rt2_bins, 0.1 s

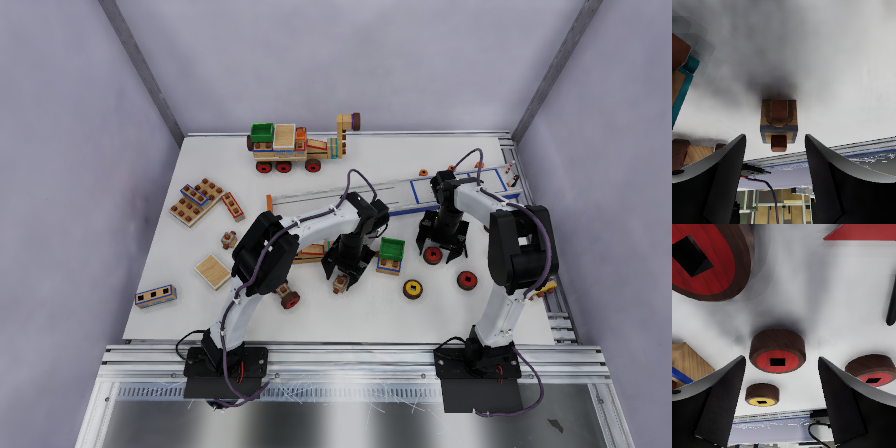R 288 -239 25, -2 -1 -100, -36 -93 2, 69. L 204 26 39, -16 9 -98, -49 -87 0, 56. Camera -173 15 960, 51 2 -86, 1 -100 -2

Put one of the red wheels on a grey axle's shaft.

0 128 128 128 128 128 128 43 127 129 126 128 128 128 86
